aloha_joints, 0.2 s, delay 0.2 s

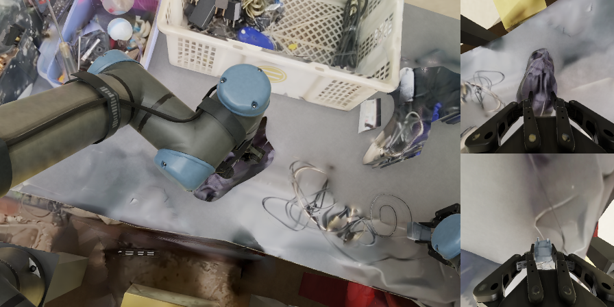R joints -111 -90 -138 -45 101 75, 299 -525 48, 2 20 -98, -99 12 1, 38. L joints -117 -103 -118 -48 84 -188, 367 -38 73, -3 -9 -100, 34 93 -10, 41. Camera 150 40 849, 26 -10 -96, 22 -96 16
[-2.043, -1.790, -2.065, -0.843, 1.466, -3.278, 0.47, -1.933, -1.573, -2.403, -0.790, 1.769, 1.312, 0.43]

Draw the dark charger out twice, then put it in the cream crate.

[-2.034, -1.718, -2.018, -0.966, 1.467, -3.269, 0.69, -1.798, -1.305, -2.270, -1.149, 1.780, 1.502, 0.00]
